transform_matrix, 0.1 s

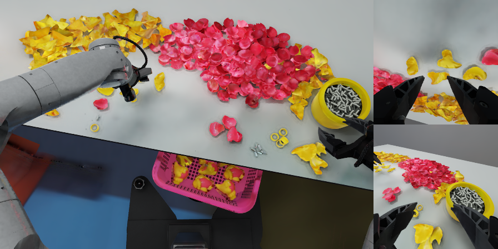R 359 -397 148, 75 33 -57, 38 -92 -4, 79. L 541 187 66, 31 -4 -95, -21 97 -11, 50. Camera 129 1 853, 32 1 -95, 1 -100 -1
right matrix: 0.540 0.383 0.750 0.359 0.191 -0.923 0.335 -0.397 0.820 -0.038 -0.571 0.148; gripper: 0.079
left matrix: -0.927 -0.207 0.314 0.541 -0.230 0.972 -0.039 0.187 -0.297 -0.108 -0.949 0.066; gripper: 0.050

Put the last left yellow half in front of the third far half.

left matrix: -0.869 -0.427 0.248 0.522 -0.436 0.900 0.020 0.248 -0.232 -0.091 -0.968 0.064; gripper: 0.051
